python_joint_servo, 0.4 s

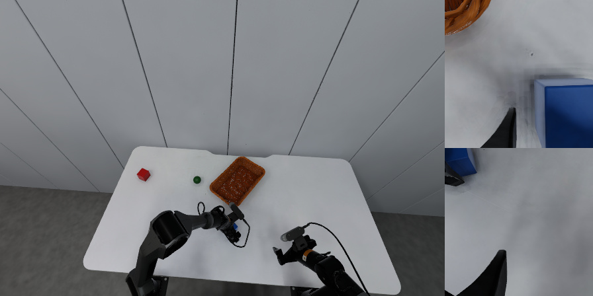R joints 25 44 -15 -2 31 -2, 174 -219 150, 50 26 -83, 46 -89 -1, 98. L joints -49 116 -59 2 18 1, 259 7 33, 19 -22 -96, -76 -65 0, 87. Camera -55 40 1004, 64 2 -77, 6 -100 2
right.servo_j([0.432, 0.774, -0.266, -0.041, 0.544, -0.030])
right.gripper.move(0.098)
left.servo_j([-0.857, 2.022, -1.028, 0.038, 0.309, 0.012])
left.gripper.move(0.087)

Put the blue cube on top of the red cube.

right.gripper.move(0.100)
left.servo_j([-0.848, 2.032, -1.028, 0.049, 0.273, 0.003])
left.gripper.move(0.013)
